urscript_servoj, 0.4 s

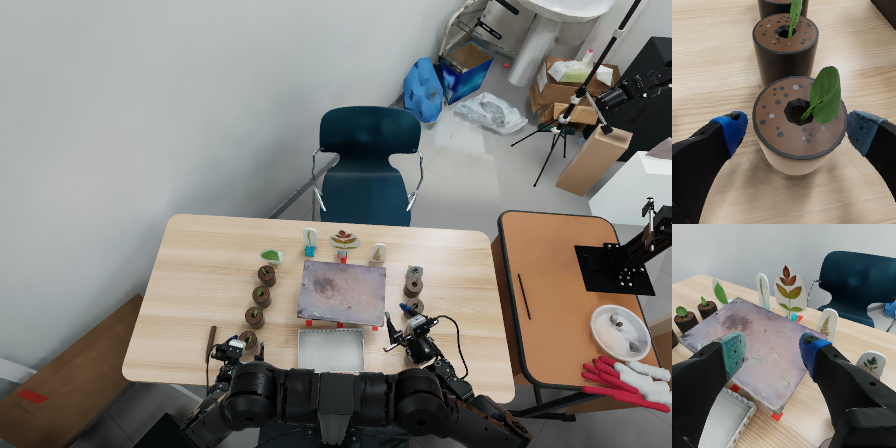R joints -33 62 -15 111 42 0 26, 263 -154 252, 85 51 -13, 52 -86 0, 40. L joints 18 -38 24 53 -33 -10 -39, 218 268 38, 89 -18 -42, -20 -98 0, 78. Camera -124 15 1309, 52 0 -85, 4 -100 2
servoj([-0.5782, 1.0807, -0.2684, 1.9411, 0.7266, -0.0065, 0.4609]) # right
rq_move(144) # right
servoj([0.3106, -0.6642, 0.4264, 0.9245, -0.5745, -0.1786, -0.6866]) # left
rq_move(39) # left

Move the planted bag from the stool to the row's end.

rq_move(142) # right
servoj([0.3063, -0.6640, 0.4267, 0.9164, -0.5729, -0.1786, -0.6923]) # left
rq_move(29) # left
